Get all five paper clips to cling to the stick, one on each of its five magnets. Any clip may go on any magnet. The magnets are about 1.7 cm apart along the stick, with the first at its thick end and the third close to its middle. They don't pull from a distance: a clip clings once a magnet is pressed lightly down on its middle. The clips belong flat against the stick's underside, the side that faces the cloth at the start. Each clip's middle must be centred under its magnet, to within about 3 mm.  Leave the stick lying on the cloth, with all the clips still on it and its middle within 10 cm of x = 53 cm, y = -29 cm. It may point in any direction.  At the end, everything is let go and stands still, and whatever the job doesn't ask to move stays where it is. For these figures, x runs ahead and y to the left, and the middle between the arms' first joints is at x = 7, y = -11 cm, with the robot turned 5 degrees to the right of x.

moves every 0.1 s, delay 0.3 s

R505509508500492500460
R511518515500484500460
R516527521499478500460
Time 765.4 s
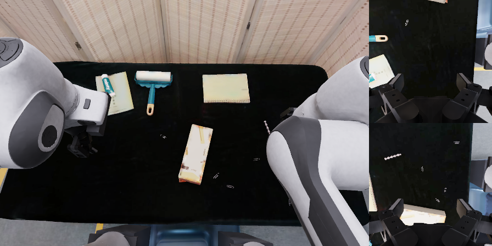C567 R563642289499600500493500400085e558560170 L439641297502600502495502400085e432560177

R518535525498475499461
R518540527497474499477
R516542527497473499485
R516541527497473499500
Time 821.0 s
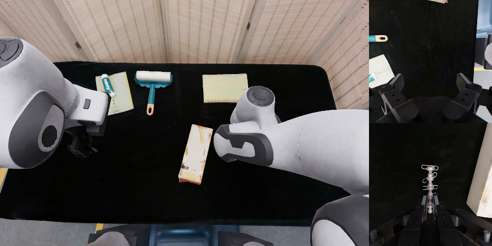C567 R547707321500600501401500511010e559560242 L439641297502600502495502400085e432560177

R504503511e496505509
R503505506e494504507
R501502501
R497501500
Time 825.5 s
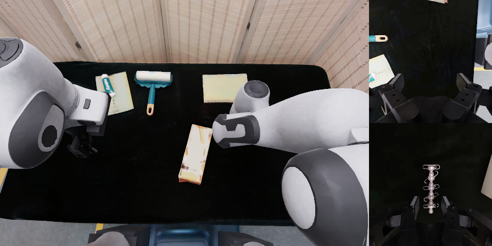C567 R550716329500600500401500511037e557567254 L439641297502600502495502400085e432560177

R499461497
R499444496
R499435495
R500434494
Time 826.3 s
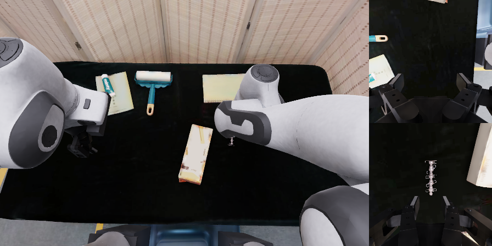C567 R550695331500600501401500511037e557559241 L439641297502600502495502400085e432560177

R499506491
R499505492
R499503495
R500502497
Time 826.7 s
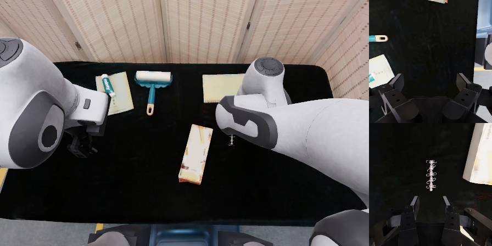C567 R550692330500600501401500511037e557557237 L439641297502600502495502400085e432560177

hold
hold
hold
hold
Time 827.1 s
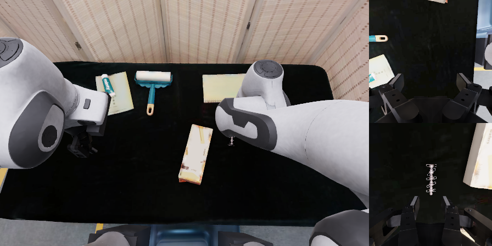C567 R550693328500600500401500511037e557557237 L439641297502600502495502400085e432560177

hold
hold
hold
hold
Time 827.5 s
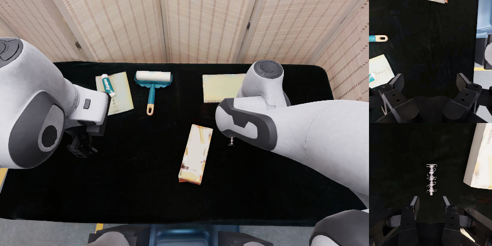C567 R550693328500600500401500511037e557557237 L439641297502600502495502400085e432560177

hold
hold
hold
hold
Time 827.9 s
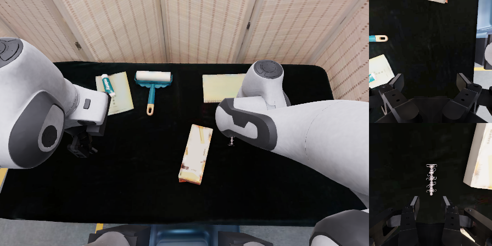C567 R550693328500600500401500511037e557557237 L439641297502600502495502400085e432560177

hold
hold
hold
hold
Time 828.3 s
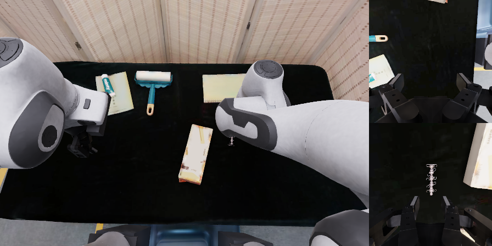C567 R550693328500600500401500511037e557557237 L439641297502600502495502400085e432560177

done
